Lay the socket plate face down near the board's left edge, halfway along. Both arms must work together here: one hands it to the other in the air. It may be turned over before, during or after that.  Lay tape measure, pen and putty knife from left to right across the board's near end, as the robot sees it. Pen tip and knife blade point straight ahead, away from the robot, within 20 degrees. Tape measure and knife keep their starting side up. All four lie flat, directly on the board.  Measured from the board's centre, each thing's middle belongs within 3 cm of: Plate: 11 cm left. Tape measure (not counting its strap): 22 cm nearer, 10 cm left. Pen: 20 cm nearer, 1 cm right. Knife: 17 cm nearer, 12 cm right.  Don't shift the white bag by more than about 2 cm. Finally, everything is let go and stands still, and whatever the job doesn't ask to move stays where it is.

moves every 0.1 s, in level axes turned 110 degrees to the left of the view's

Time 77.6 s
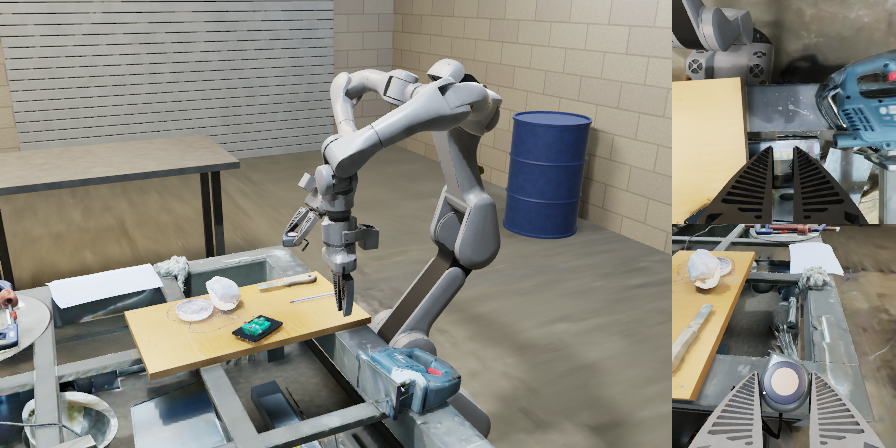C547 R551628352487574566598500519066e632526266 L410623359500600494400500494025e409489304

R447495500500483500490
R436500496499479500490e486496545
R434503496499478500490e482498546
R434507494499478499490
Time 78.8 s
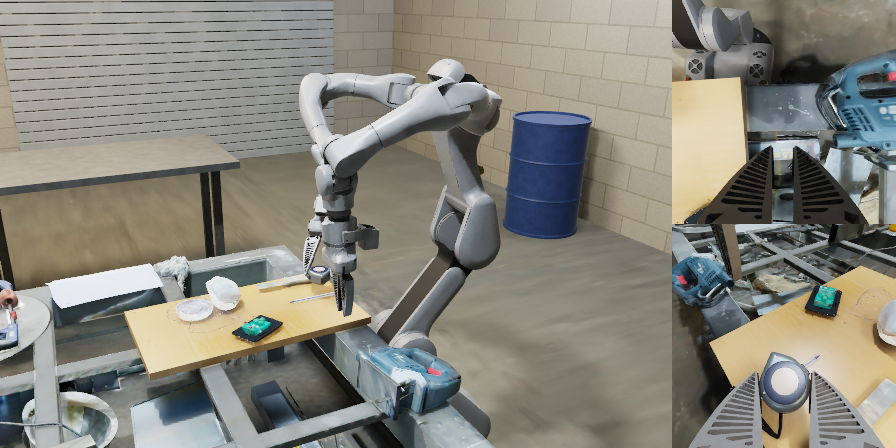C547 R475628353441573534551500586066e600524312 L410623359500600494400500494025e409489304

R434512498500478499490e449520521
R440515498500479498490e451525515
R448522496499482498490
R462521496499486499490
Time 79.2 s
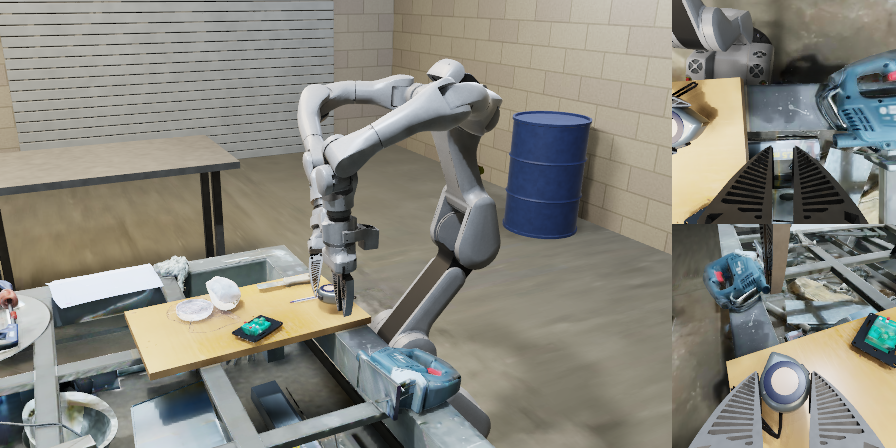C547 R450631354434574516524500597066e580531319 L410623359500600494400500494025e409489304

R472517497500490499490
R485515499500494499490
R492513498500496500490
R498512499
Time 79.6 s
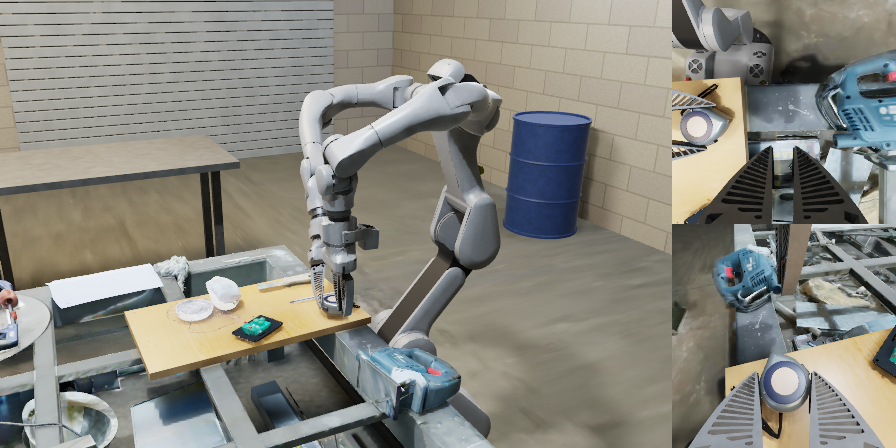C547 R442636354433574510514499599066e571535320 L410623359500600494400500494025e409489304

R501511498
R502508498499500499523
R502505498500500499523
R503505499500500499519e502506498
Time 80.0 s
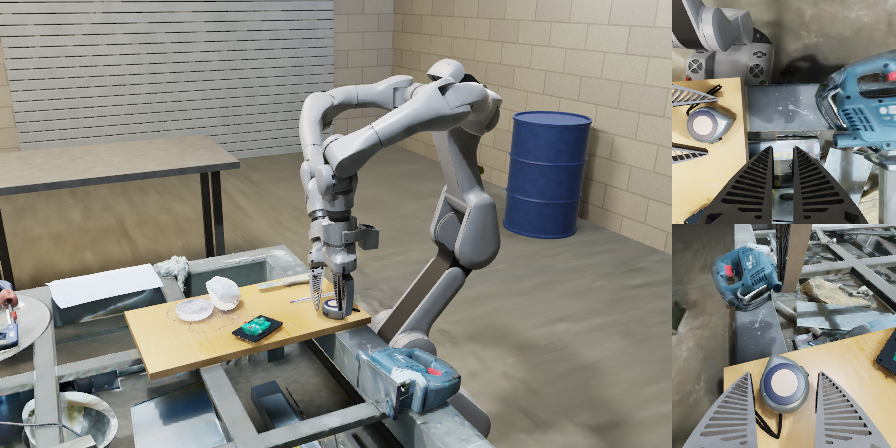C547 R442637354433574510514499599085e571536320 L410623359500600494400500494025e409489304

R503505498e502506498
R504505498
R502503499
R502502500
R502502500
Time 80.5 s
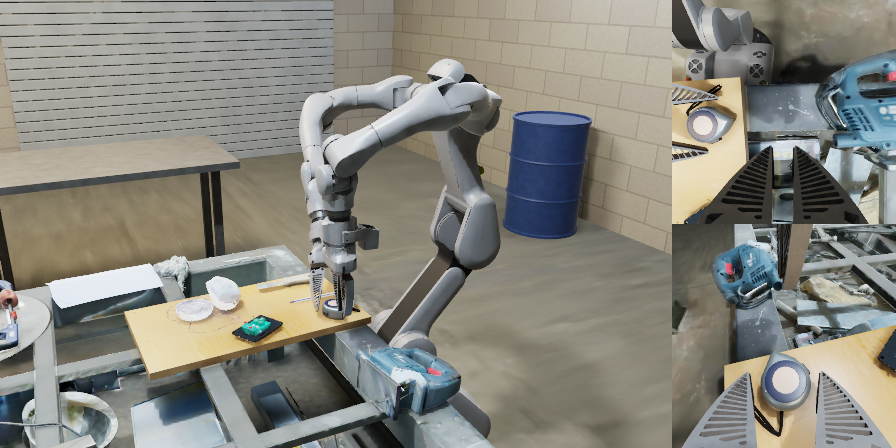C547 R443638353434574509514500599086e571537319 L410623359500600494400500494025e409489304

hold
hold
hold
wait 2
R504493499
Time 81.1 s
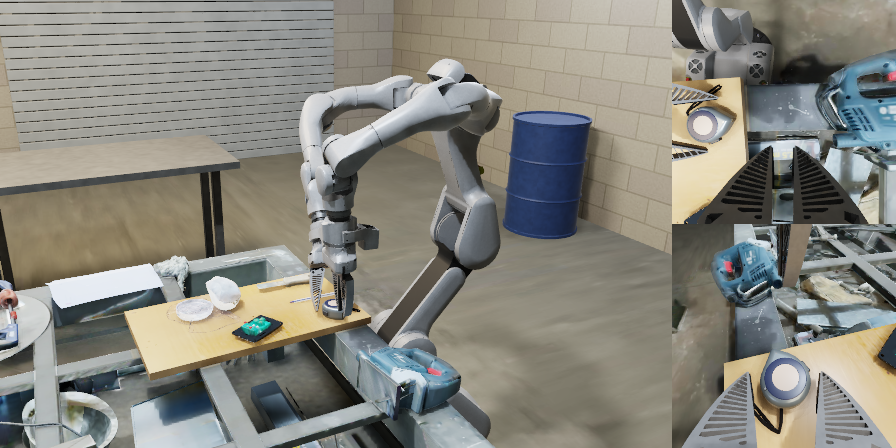C547 R443639353434574509513500599086e572537319 L410623359500600494400500494025e409489304

R509488498
R522475501
R532465502
R544465509
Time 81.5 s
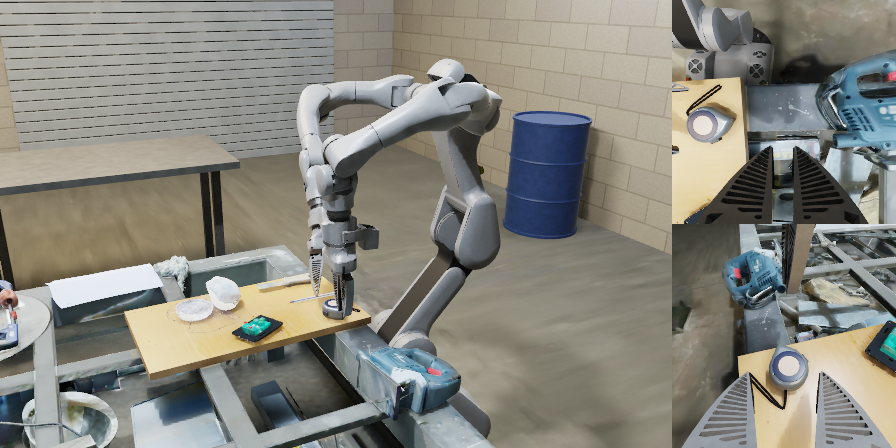C547 R452629351433574508513500599086e581531319 L410623359500600494400500494025e409489304

R552471514e547482487
R549479517e542490486
R541485515
R528490511
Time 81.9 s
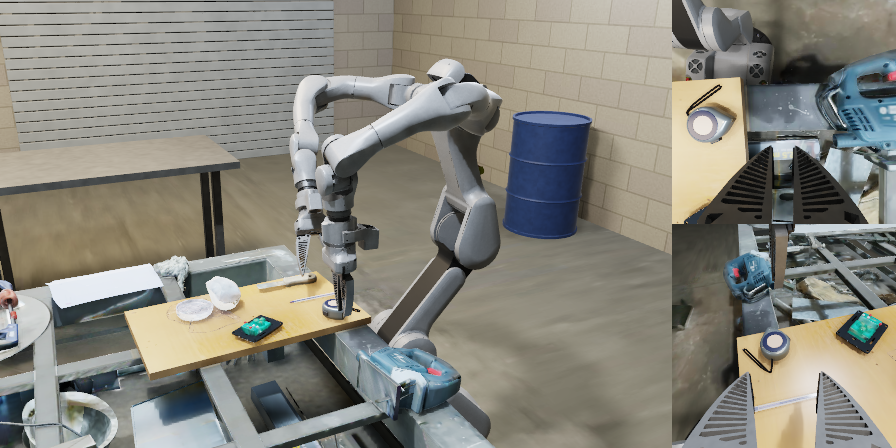C547 R468623355434574509513500599086e595526315 L410623359500600494400500493025e409489304

R519493508
R508495505
R502497503
hold
